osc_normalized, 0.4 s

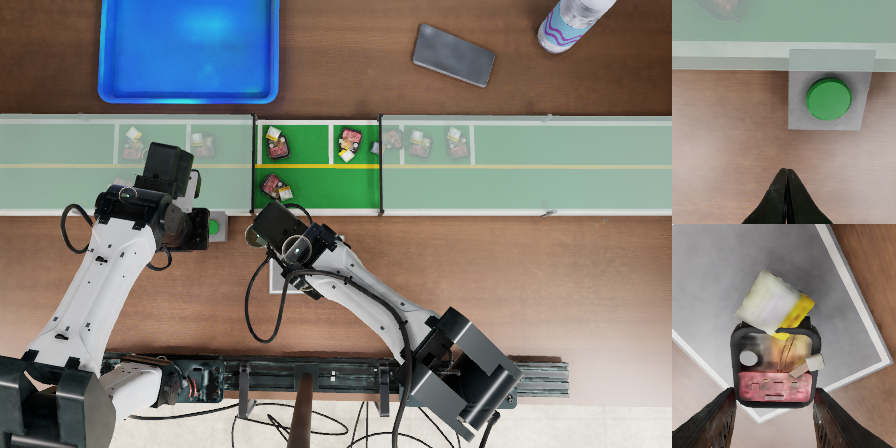R 199 -9 50, -2 -3 -100, 84 -54 0, 37. L 245 212 91, -2 0 -100, 1 -100 -1, 0. Camera 157 -17 998, 12 -2 -99, 2 -100 2

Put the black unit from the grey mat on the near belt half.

[0.602, -0.032, 0.069, -0.005, -0.010, 0.074, 0.45, 0.000, 0.000, 0.000, 0.000, 0.000, 0.000, 1.00]
